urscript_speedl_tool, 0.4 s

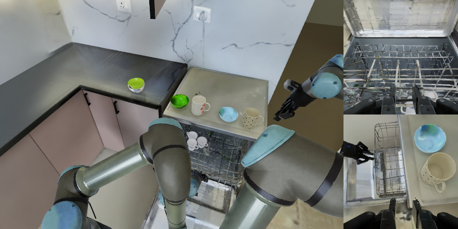R 482 626 649, -31 94 16, 46 0 89, 26. L 156 1057 615, 26 71 66, -93 0 36, 27. Camera 199, 0 69 73, 100 0 0

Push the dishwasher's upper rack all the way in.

speedl(in_tool([0.000, 0.000, 0.000, 0.00, 0.00, 0.00]), a=5) # right
rq_move(178) # right
speedl(in_tool([-0.041, -0.001, 0.043, 0.00, 0.00, 0.00]), a=5) # left
rq_move(179) # left
